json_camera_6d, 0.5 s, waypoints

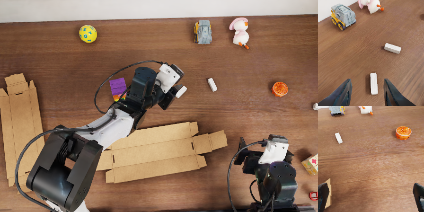R 290 109 795, 8 -65 76, 99 12 0, 100. L 49 -73 865, 61 -38 69, 69 68 -24, 39. Camera 896, 0 -37 -93
{"right": {"position": [0.290, 0.109, 0.795], "rotation": [0.093, -0.754, -0.650, 0.992, 0.124, -0.001], "gripper": 0.100}, "left": {"position": [0.049, -0.073, 0.865], "rotation": [0.380, -0.623, -0.684, 0.693, 0.681, -0.237], "gripper": 0.039}}

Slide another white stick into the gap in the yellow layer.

{"right": {"position": [0.290, 0.109, 0.795], "rotation": [0.094, -0.753, -0.651, 0.992, 0.124, 0.000], "gripper": 0.100}, "left": {"position": [0.049, -0.047, 0.909], "rotation": [0.366, -0.676, -0.639, 0.729, 0.635, -0.254], "gripper": 0.040}}
